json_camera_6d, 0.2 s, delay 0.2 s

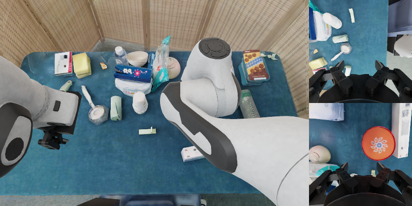R 117 -8 701, -4 34 94, 8 94 -34, 80. L -250 63 527, -2 33 94, -8 94 -33, 85. Camera 830, 1 -37 -93
{"right": {"position": [0.117, -0.008, 0.701], "rotation": [0.996, -0.064, 0.065, 0.082, 0.937, -0.340], "gripper": 0.080}, "left": {"position": [-0.250, 0.063, 0.527], "rotation": [0.997, 0.081, -0.005, -0.078, 0.940, -0.332], "gripper": 0.085}}

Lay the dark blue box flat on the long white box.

{"right": {"position": [0.078, -0.041, 0.698], "rotation": [1.000, -0.020, 0.020, 0.026, 0.930, -0.366], "gripper": 0.080}, "left": {"position": [-0.250, 0.063, 0.527], "rotation": [0.997, 0.081, -0.005, -0.078, 0.940, -0.332], "gripper": 0.085}}
